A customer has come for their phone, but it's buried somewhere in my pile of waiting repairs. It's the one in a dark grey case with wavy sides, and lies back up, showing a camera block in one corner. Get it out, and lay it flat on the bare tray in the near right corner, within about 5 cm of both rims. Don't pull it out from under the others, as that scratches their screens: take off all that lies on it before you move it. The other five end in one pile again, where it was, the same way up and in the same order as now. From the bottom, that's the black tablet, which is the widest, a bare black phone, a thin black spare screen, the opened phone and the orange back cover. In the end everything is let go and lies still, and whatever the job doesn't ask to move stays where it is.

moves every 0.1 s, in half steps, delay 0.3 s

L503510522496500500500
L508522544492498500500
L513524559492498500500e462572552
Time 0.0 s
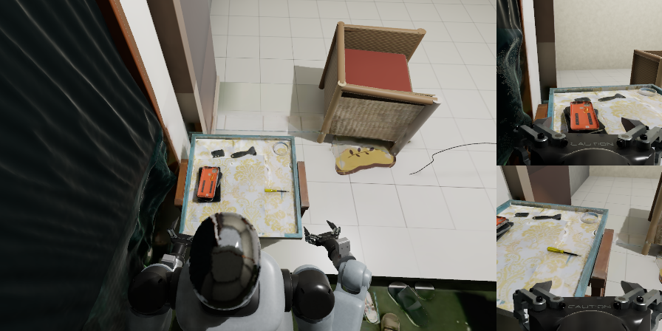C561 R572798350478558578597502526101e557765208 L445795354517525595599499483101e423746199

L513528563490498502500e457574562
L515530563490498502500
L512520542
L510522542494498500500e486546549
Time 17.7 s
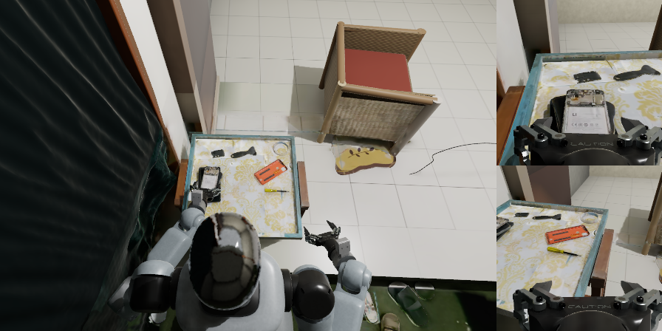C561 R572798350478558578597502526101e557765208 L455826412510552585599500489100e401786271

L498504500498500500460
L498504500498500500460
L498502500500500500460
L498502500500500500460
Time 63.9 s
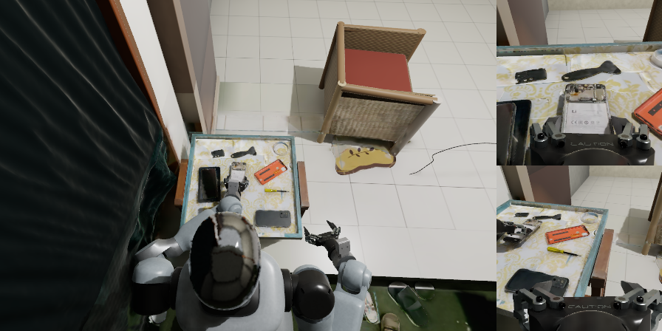C561 R572798350478558578597502526101e557765208 L490832423506558581600501492074e415787305

hold
L500496502
L500496502
hold
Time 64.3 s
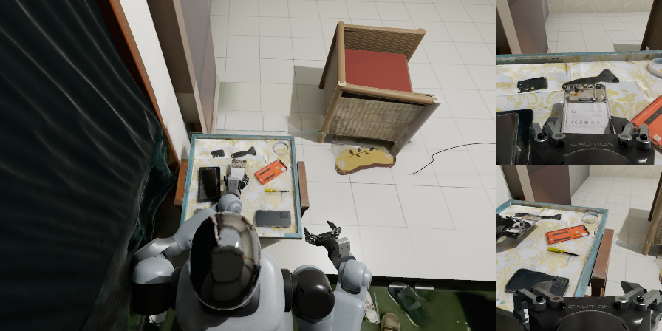C561 R572798350478558578597502526101e557765208 L490827423507557582600500492074e414787306

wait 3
L482498495500496500490
L461500488500492500490
L443502481500488500490
L435502479500488500490
L443500483500490500490
L443500483500488500490
L439500479500488498490
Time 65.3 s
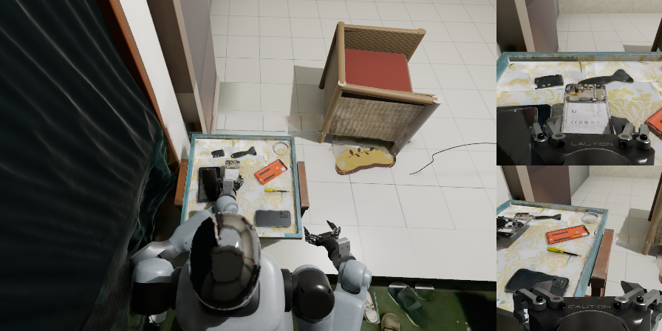C561 R572798350478558578597502526101e557765208 L481827421501557582600500498074e411787302

L439502481500488500490e467492475
L443500483500488500490
L453502484500492500490
L457504484500492500490
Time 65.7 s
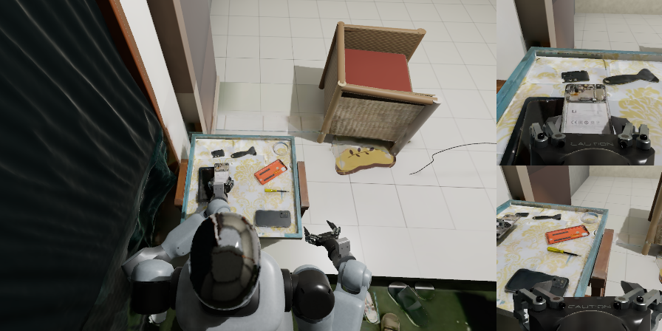C561 R572798350478558578597502526101e557765208 L469827417494557582600500507074e405786296

L465502488500492500490
L478502491
L484510495
L490516496
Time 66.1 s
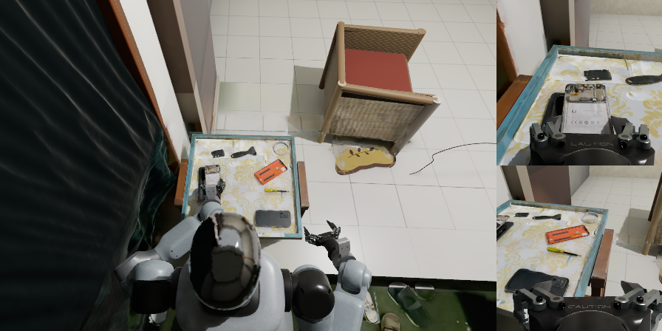C561 R572798350478558578597502526101e557765208 L459827414489557581599500514074e400784293

L492520496500498500490e505506488
L492520496e506506490
L494520496
L492516498
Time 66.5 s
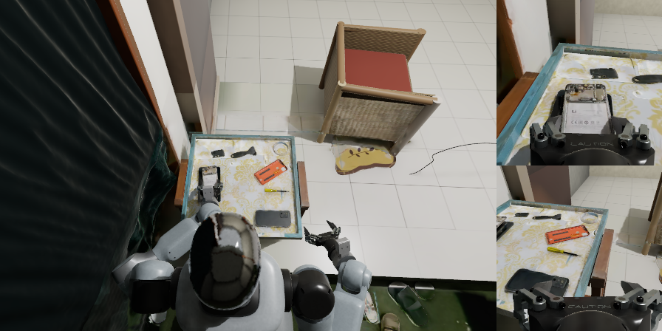C561 R572798350478558578597502526101e557765208 L456828414488557581599499515074e399784291

L492516496
L496512496498500502528
L498508498498500502528
L500506498500500500524
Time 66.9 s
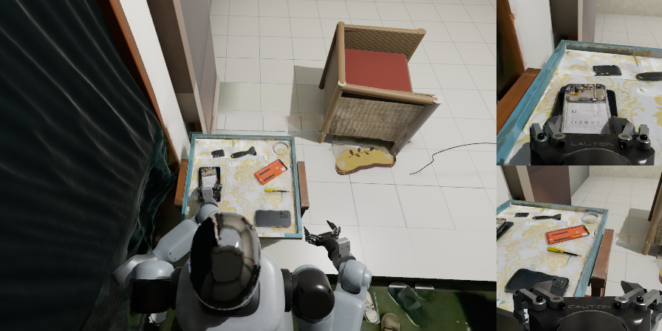C561 R572798350478558578597502526101e557765208 L455831413488557581599499516074e399784290

L500506496500500500509
L500508496
L500508496
L500506496
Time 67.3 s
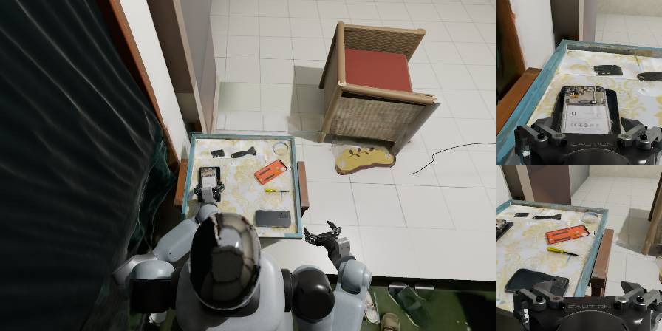C561 R572798350478558578597502526101e557765208 L455831413487557581599499516099e399784290

L500504498
hold
hold
hold
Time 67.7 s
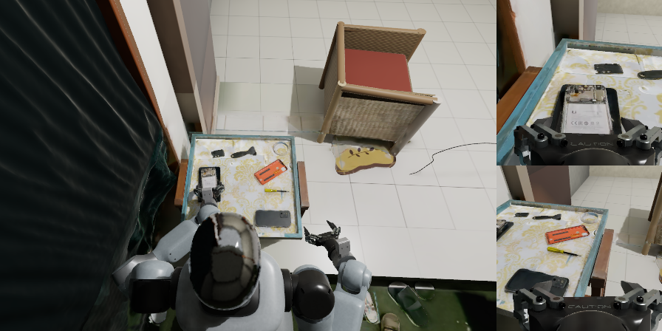C561 R572798350478558578597502526101e557765208 L455832413487557581599499516100e399784290

hold
L508480502
L516460503500504500500
L547462512502518498500
L563480517502528498500
L542496510500520500500
L543500512500518500500
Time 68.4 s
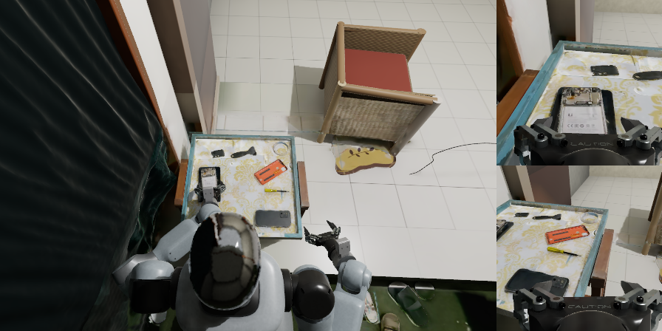C561 R572798350478558578597502526101e557765208 L456830413488557581599500515100e399784290

L561504513500526500500
L547502514502520500500
L545504514502520502500
L561504515502526500500
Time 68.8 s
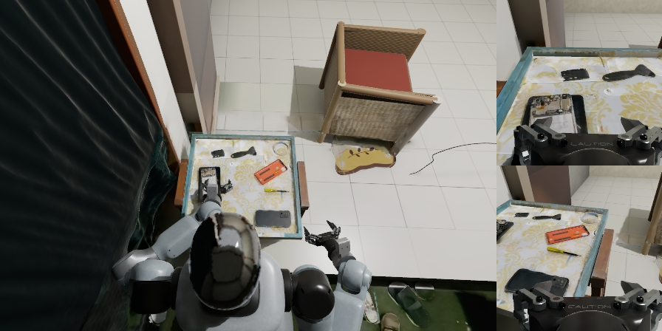C561 R572798350478558578597502526101e557765208 L470827416505557582600499495100e398782295

L547502514500520500500
L547504512500520502500
L565504515502526500500
L551502514502520500500
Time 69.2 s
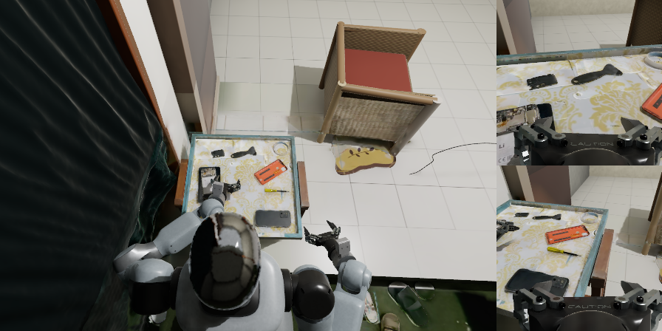C561 R572798350478558578597502526101e557765208 L481828418519556581598499478100e398781300

L547506514500520500500
L563504513500528500500e504480546
L547502514500520500500e504482542
L545504514502520500500
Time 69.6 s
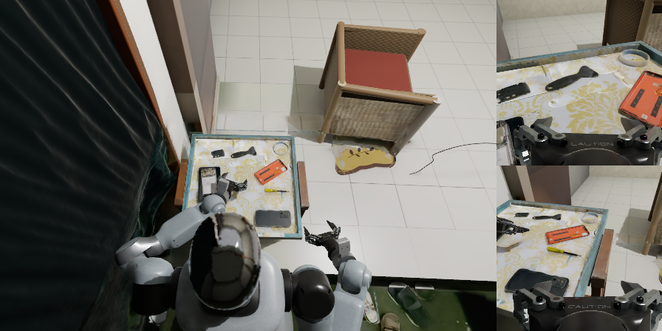C561 R572798350478558578597502526101e557765208 L491829421530555578594499465100e398779305

L563508513500526500500
L547502516500520502500
L549504516502520502500
L561508515502526500500
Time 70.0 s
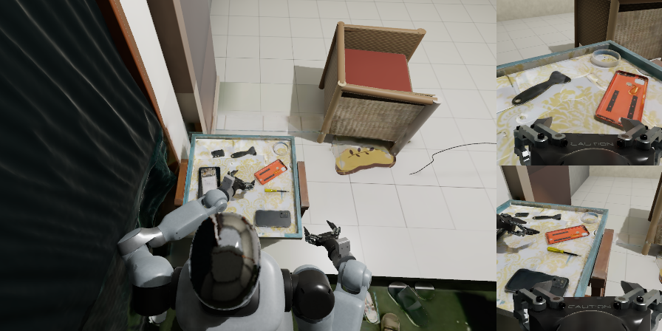C561 R572798350478558578597502526101e557765208 L505830423546555570584499446100e400776314

L549504516500520500500
L535504516500516500500
L540504510500518500500
L537502512502516500500
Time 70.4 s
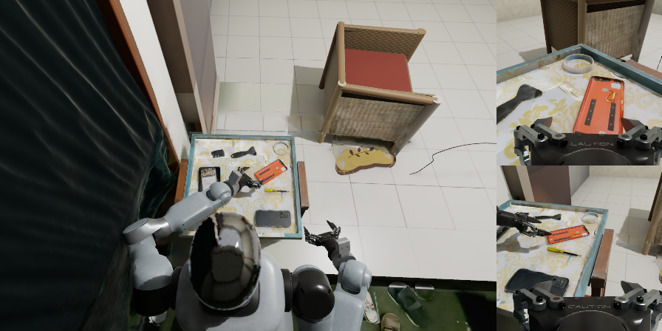C561 R572798350478558578597502526101e557765208 L517830425557554561574499432100e405773323

L529502511502512500500
L518504509500508502500
L516500507500506500500
L516498507500506500500
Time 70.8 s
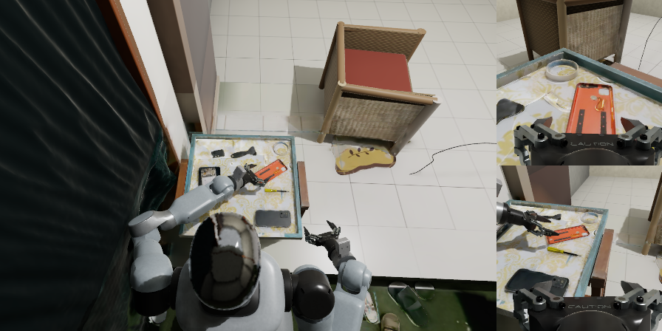C561 R572798350478558578597502526101e557765208 L525831427564554554565499424100e409771329

L514502505500506500500
L514498507502506500500
L512500505502506500500
L514500505500506500500
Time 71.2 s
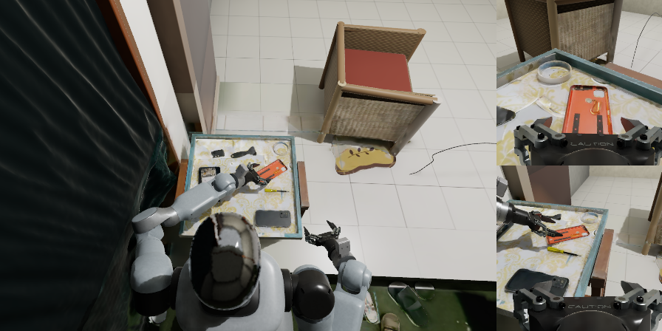C561 R572798350478558578597502526101e557765208 L529831428567554551561499421100e412769332

L510500506
L504498504
hold
hold
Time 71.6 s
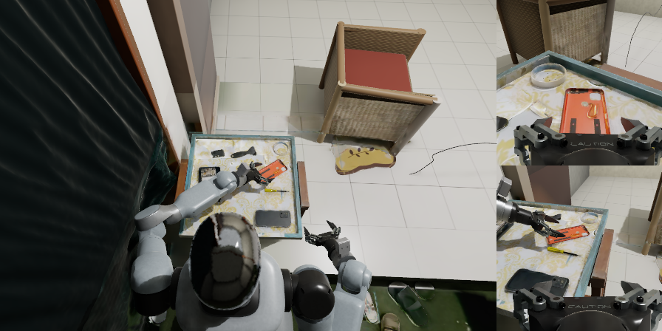C561 R572798350478558578597502526101e557765208 L531832428569554548557499418100e414769334

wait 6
L506512508
L513528513500502500500
L511534512
L505534512
L502520506500500500460
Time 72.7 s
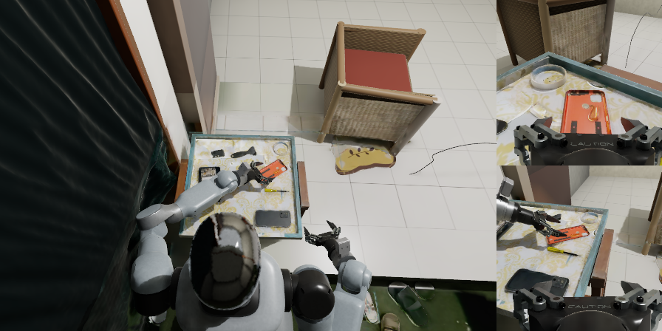C561 R572798350478558578597502526101e557765208 L533833429570554548557499418100e416769334

L500508502500500500460
L498502500500500500460
L500502500500500500460
L500502500500500500460
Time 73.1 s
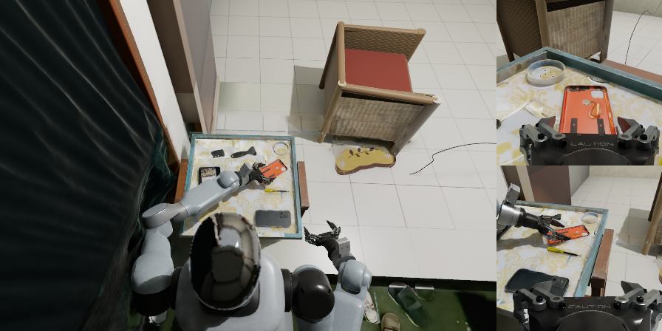C561 R572798350478558578597502526101e557765208 L534837431570554547556500417083e420769335

L500502498500500500460
L500492498
L500482498
L500460500
